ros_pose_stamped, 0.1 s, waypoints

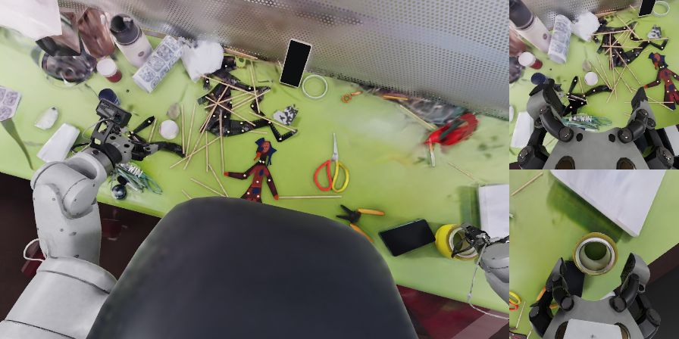R 295 -605 97, 30 -30 -91, -71 -71 0, 105. L 349 353 210, 77 -18 -61, -25 -97 -2, 121. Camera 178 8 960, 18 5 -98, 25 -97 0
right_pose: {position: {x: 0.2951, y: -0.6048, z: 0.0972}, orientation: {x: 0.902, y: -0.374, z: 0.200, w: 0.082}}
right_gripper: {position: 0.1054}
left_pose: {position: {x: 0.3486, y: 0.3529, z: 0.2102}, orientation: {x: 0.889, y: -0.118, z: 0.441, w: 0.045}}
left_gripper: {position: 0.1206}

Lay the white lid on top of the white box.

right_pose: {position: {x: 0.2929, y: -0.6027, z: 0.1085}, orientation: {x: 0.903, y: -0.371, z: 0.200, w: 0.082}}
right_gripper: {position: 0.1058}
left_pose: {position: {x: 0.3632, y: 0.3547, z: 0.1770}, orientation: {x: 0.912, y: -0.119, z: 0.390, w: 0.041}}
left_gripper: {position: 0.0903}
